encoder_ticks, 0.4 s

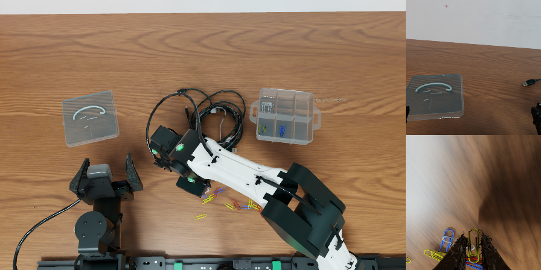R joints 56 121 90 -60 0 -9, 223 68 34, -2 -3 -100, 90 -43 0, 7. L joints 1 1 1 -8 -5 -3, 240 270 166, 99 11 -13, 12 -99 2, 86. Camera 41 30 897, 34 3 -94, 1 -100 -3
2689,3425,3066,1362,2044,1941,7,2054,2059,2058,1960,1997,2017,86

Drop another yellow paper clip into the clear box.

2686,3412,3072,1360,2043,1947,0,2054,2059,2058,1960,1997,2017,86
